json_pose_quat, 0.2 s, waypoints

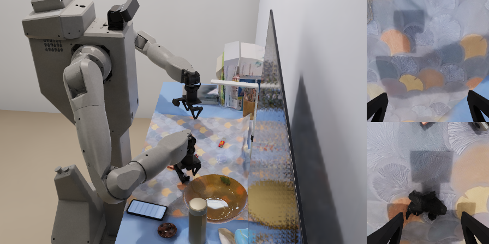R 387 -133 34, 1 0 -100, 83 55 1, 66. L 375 289 105, 0 -1 -100, -48 88 -1, 89. Camera 497 -1544 1304, -7 82 -56, 100 9 0
{"right": {"position": [0.387, -0.133, 0.034], "rotation": [0.004, 0.473, 0.881, 0.002], "gripper": 0.066}, "left": {"position": [0.375, 0.289, 0.105], "rotation": [0.001, 0.249, -0.969, 0.005], "gripper": 0.089}}

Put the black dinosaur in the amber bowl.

{"right": {"position": [0.380, -0.129, 0.017], "rotation": [-0.005, 0.468, 0.884, -0.002], "gripper": 0.067}}
